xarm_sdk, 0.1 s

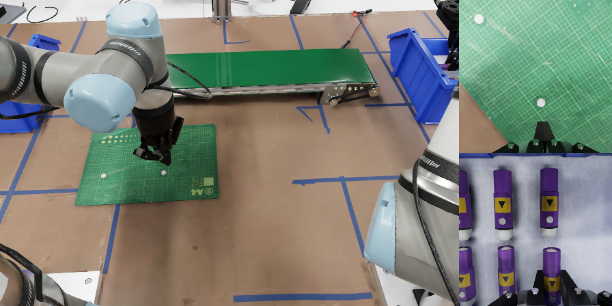R 646 -630 52, 2 -1 -100, 100 -2 2, 18. L 338 136 62, 0 0 -100, 82 -57 0, 0. Camera -131 18 631, 65 -2 -76, -5 -100 -1
right.set_servo_cartesian([645.8, -629.6, 52.1, 179.1, 0.6, 88.7])
right.set_gripper_position(170)
left.set_servo_cartesian([338.0, 135.9, 62.4, -179.9, 0.1, 55.1])
left.set_gripper_position(0)

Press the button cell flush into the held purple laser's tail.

right.set_servo_cartesian([642.5, -629.6, 43.8, 179.8, 0.4, 88.3])
right.set_gripper_position(309)
left.set_gripper_position(249)
